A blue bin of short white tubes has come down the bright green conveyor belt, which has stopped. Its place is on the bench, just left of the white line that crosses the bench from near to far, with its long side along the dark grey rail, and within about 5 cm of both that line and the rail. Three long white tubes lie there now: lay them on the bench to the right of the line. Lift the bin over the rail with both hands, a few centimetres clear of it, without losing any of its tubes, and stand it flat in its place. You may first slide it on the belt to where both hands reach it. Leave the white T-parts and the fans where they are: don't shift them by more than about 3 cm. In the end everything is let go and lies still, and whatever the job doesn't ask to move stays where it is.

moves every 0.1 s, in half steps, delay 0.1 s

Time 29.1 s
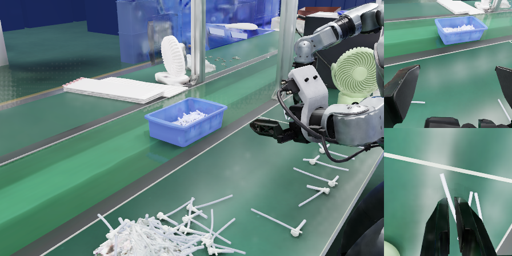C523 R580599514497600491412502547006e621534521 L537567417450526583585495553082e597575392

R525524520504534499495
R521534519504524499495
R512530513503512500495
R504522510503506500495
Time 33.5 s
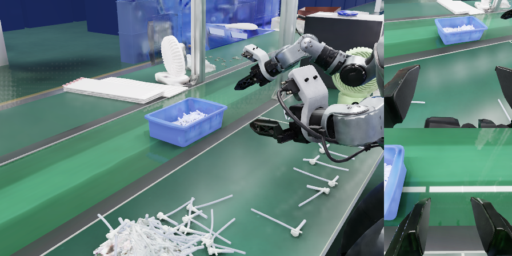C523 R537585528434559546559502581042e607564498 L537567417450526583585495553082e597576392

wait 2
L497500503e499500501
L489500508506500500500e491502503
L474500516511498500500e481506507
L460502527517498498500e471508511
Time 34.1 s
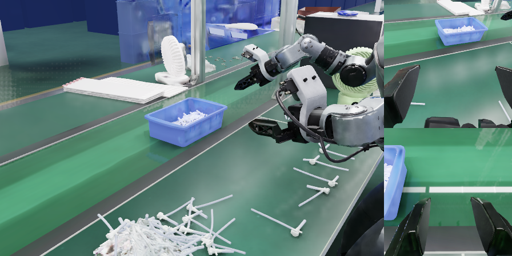C523 R537585528434559546559502581042e607565498 L535567418449523583584494554082e595576393

L448502541521500496500e463510513
L440504553526500492500e454510516
L434508564527500488500e450508520
L429512576526500484500e446506524
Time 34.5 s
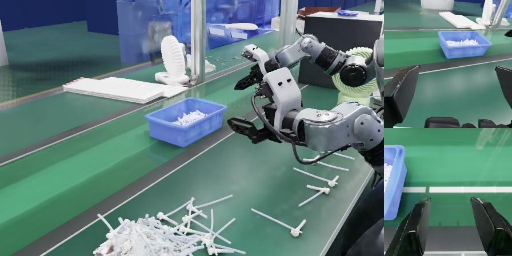C523 R537585528434559546559502581042e607565498 L524567426447513584583484554082e588578396

L429516590522500482500e440504527
L431520599516502479500e437500533
L437524608509502475500e434494535
L443530613502502473500e433488537
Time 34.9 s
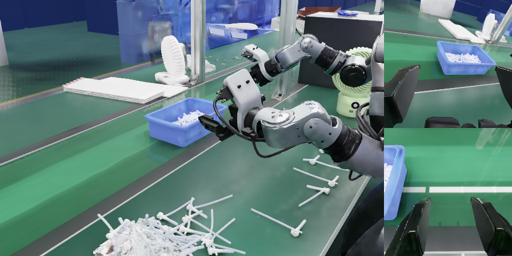C523 R537585528434559546559502581042e607565498 L510569442447509584579470553082e577578402

L452536615492502474500e436484537
L460538611485500476500e437478538
L465538603476498478500e440474538
L470540590469496482500e443470536
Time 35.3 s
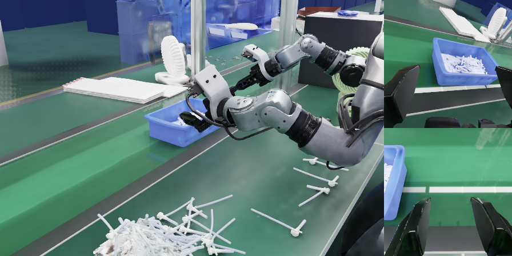C523 R537585528434559546559502581042e607565498 L501575461448523582574464557082e566574408

L473540573465494487500e447466534
L475538557463490491500e453466532
L475532541462488495500e458464529
L474526525460488499500e463464528
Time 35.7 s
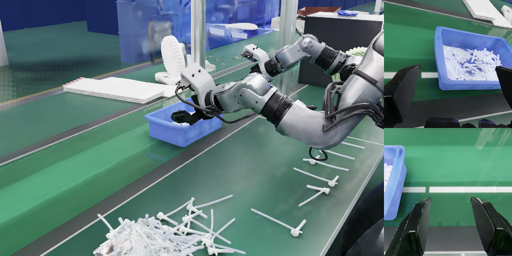C523 R537585528434559546559502581042e607565498 L496582471445544571568474569082e557569414

L476518512463486502500e468466525
L476512504467486504500e474470519
L479504498473488504500e478472515
L482496495480492505500e484478512
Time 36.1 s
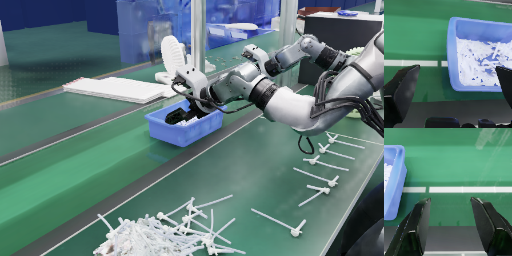C523 R537585528434559546559502581042e607565498 L492586471439556555562490578082e553564417

L487492498487494504500e489484508
L493488501494498503500e494490506
L496486504
L496484507
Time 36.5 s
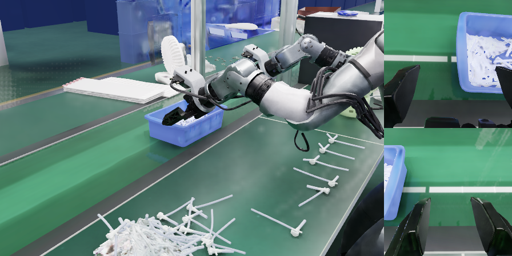C523 R537585528434559546559502581042e607565498 L491587470437560550560496580082e551562418

L494482506
L496482507
L497486506
L497490503
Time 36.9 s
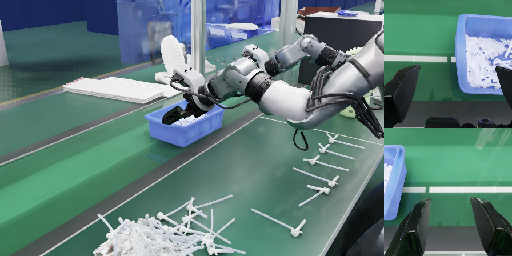C523 R537585528434559546559502581042e607565498 L491586471437559551560496580082e551562419

L499492501
L497496500
L497496500
hold
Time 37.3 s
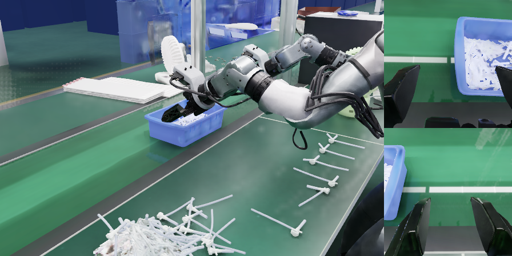C523 R537585528434559546559502581042e607565498 L491585471437559551560496580082e551562419

hold
hold
L494508506500500500461
L488516514500500500461
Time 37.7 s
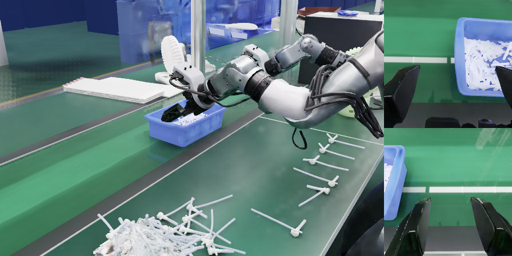C523 R537585528434559546559502581042e607565498 L490585471437559551560495580068e551561420

L484522521500500503476
L487524527501500501495
L485524525
L485524525
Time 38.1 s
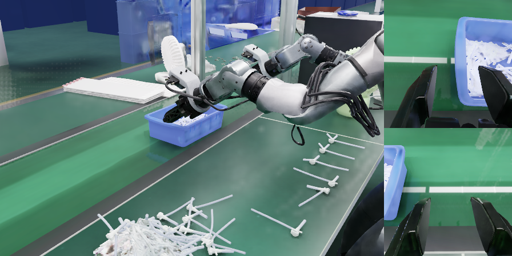C523 R537585528434559546559502581042e607565498 L487589475437559550559495580044e550560424

L487522521
L487524518
L485524520
L485526520
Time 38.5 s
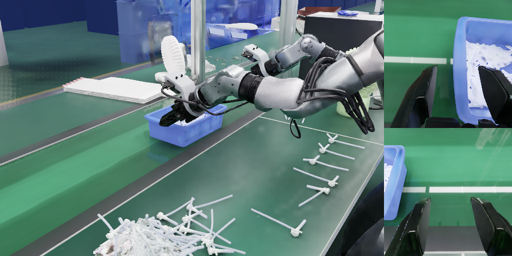C523 R537585528434559546559502581042e607565498 L485592477437559550559494580044e550559428

L485526520
L490518513497502503460
L497510506497502503460
L501504504498504504471
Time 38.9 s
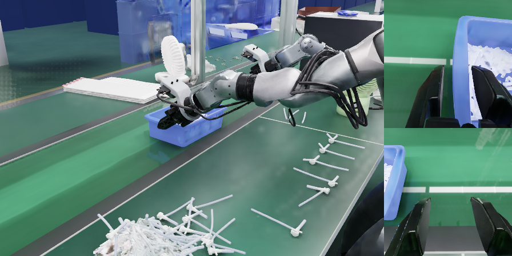C523 R537585528434559546559502581042e607565498 L483595479437559551559494580017e549556433

L500500503498502504484
L500500503498502504484
L500500503498502504484
L510500510
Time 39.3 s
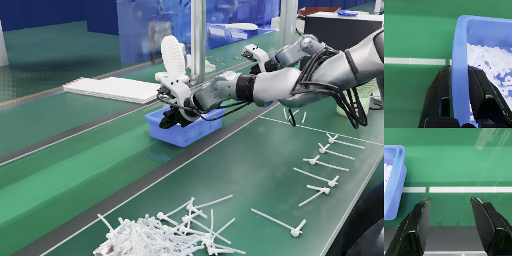C523 R537585528434559546559502581042e607565498 L483595479437558551560494580017e550557432

L519500517
L524500522
L531500529
L537502536502502493490
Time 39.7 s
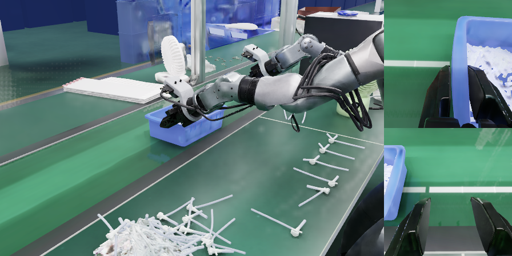C523 R537585528434559546559502581042e607565498 L484595479433557548558500581017e551559431

L542502540504502493490
L543502542504504493490
L536500535506504494490
L533500532504504493490
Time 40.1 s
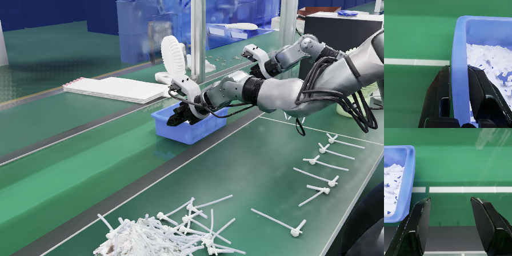C523 R537585528434559546559502581042e607565498 L488595483433557547557500582017e552561432

L533500535504506493490
L533500532504506493490
L532500530506504494490
L531500529506504494490
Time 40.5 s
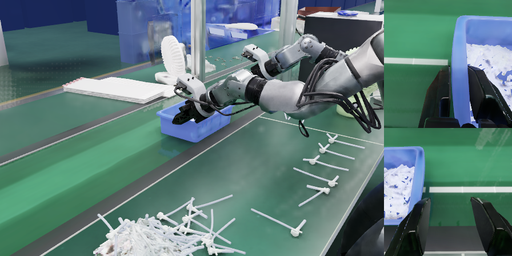C523 R537585528434559546559502581042e607565498 L491595486433558547557500582017e553563433

L526498527504504496490
L526498527503506494490
L525500526503506494490
L522500523504506493490
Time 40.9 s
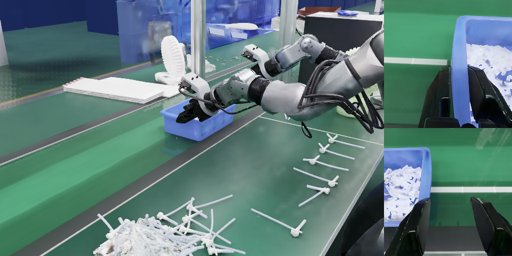C523 R537585528434559546559502581042e607565498 L493595487433558546557500582017e554564433

L522500523506504494490
L524500525506506494490
L524500525504506496490
L524500525504506496490
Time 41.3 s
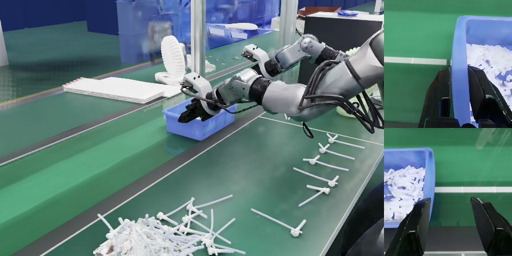C523 R537585528434559546559502581042e607565498 L495595489433558547556499583017e555564434

L524500525503504494490
L525500523503506494490
L525500523503506494490
L525498526506506494490
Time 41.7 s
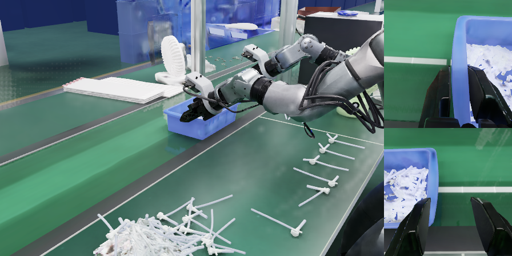C523 R537585528434559546559502581042e607565498 L496595489432558546556500583017e555565434

L525500526506506494490
L524500525504506496490
L522498523504506496490
L521500522503506494490
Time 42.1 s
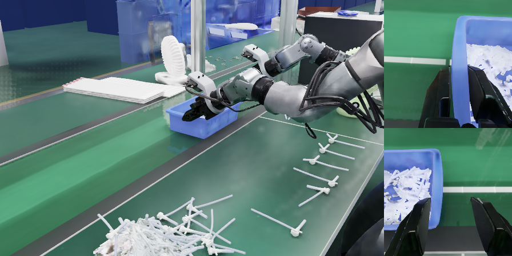C523 R537585528434559546559502581042e607565498 L497595491432557546556499583017e556565435

L519500520503506494490
L518502519503506494490
L518500519503506494490
L518502519503506494490
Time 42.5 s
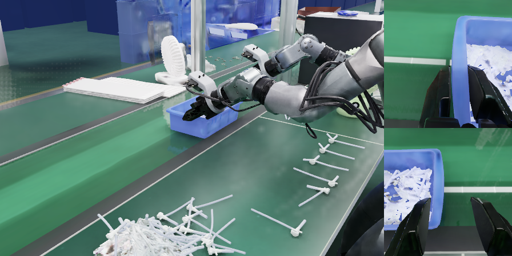C523 R537585528434559546559502581042e607565498 L497595491432557546555499583017e556565435

L517502517503506494490
L514502514504506496490
L511502509503504497490
L507502504
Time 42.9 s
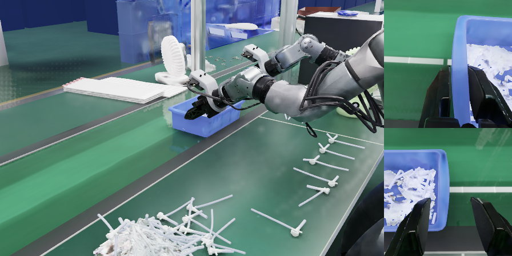C523 R537585528434559546559502581042e607565498 L499595493434558548557498582017e556565435

L504502502
L503504500
L503504500
L503504500
R497502497e499498499 L501504499
R487508495e494494500 L501504499
R475516494497496500500e489488503 L501504499
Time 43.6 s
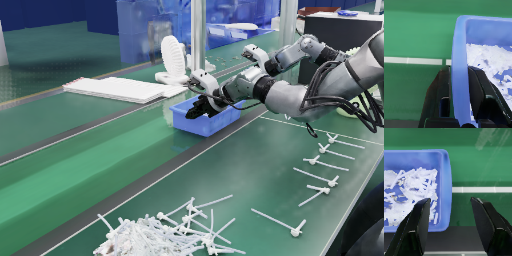C523 R536586528434559546559502581042e607564498 L499594493434557548557497582017e556565435

R466524494494494500500e484482507 L501504499
R465528498496496501500e483478508 L501504499
R469532505e483476508 L501504499
R473530512e481476507 L501504499
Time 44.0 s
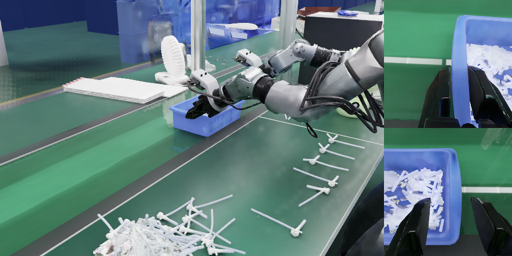C523 R531590528433560544557503582042e604561499 L499594493434557548557497582017e556565435

R483524519503502500500e483476505
R490518521e487482504 L501504499
R494510517503504500500e491486503 L501504499
R496504510e493492501 L501504499
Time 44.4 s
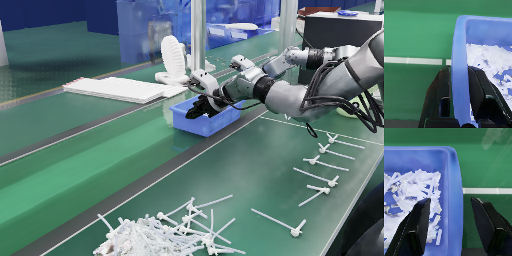C523 R528594532434559546558502581042e602558499 L499594493434557548557497582017e556565435

R497500503 L501504499
R497496500 L501504499
R496494498 L501504499
R496494498 L501504499
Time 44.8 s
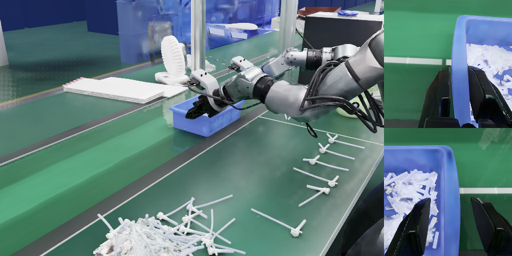C523 R529594532434559547559501581042e602557500 L499594493434557548557497582017e556565435

R496494498 L501504499
R497496500 L501504499
L501504499
L501504499
L501504499
L501504499
R491508503 L501504499
R483514505 L501504499
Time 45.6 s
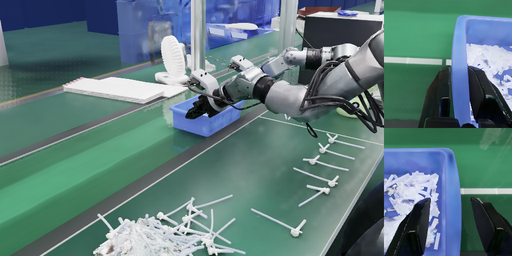C523 R527594532434559546559502581042e601556499 L499594493434557548557497582017e556565435

R489516505 L501504499
R500516506503500497460 L501504499
R503510503501498499460 L501504499
R500502500501498499472 L501504499
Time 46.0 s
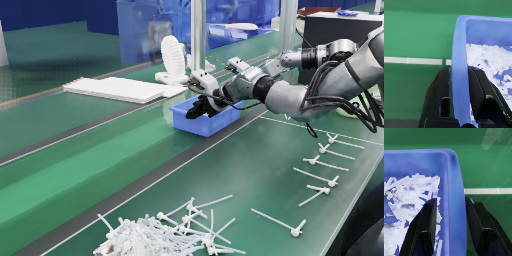C523 R526596534434559547560502580018e598554498 L499594493434557548557497582017e556565435

R497502494500496500482 L501504499
R497502494500498500482 L501504499
R497502494500498500482 L501504499
R497494494 L501498499
R499488493 L503492497
R500474492 L504478499
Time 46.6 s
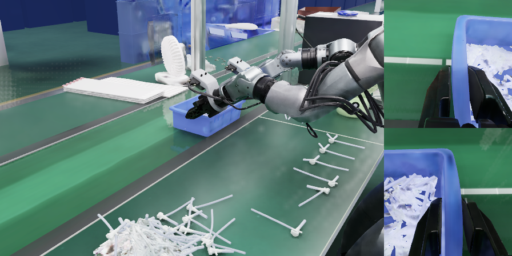C523 R526595533434559547559502581018e599554499 L499594493434557548557497582017e556565435

R500462492 L504464499
R502446490 L504446499
R499430490 L503428500
R495444491501498504490 L500440503
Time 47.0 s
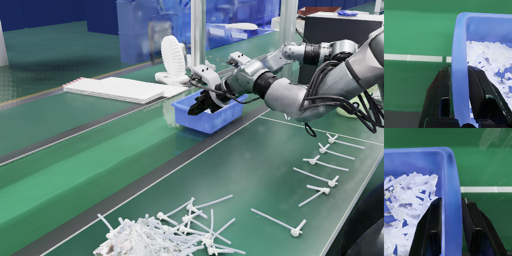C523 R528588533435560546559502581018e600555500 L501588492435559547557497582017e556565435

R493470493 L499466501
R492486494 L497482503
R490486496 L496482504
R492486497 L496482504
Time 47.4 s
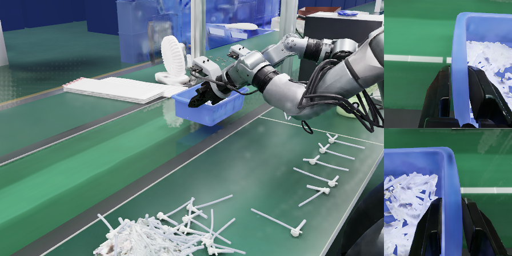C523 R528586532435561546559502581018e601554501 L501586492435560547557497582017e555564435

R493486496 L496484504
R493488496 L496484504
R492488497 L496484504
R492488497 L496484504
R492488497 L496484504
R502488490 L506484497
R512486483 L516482490
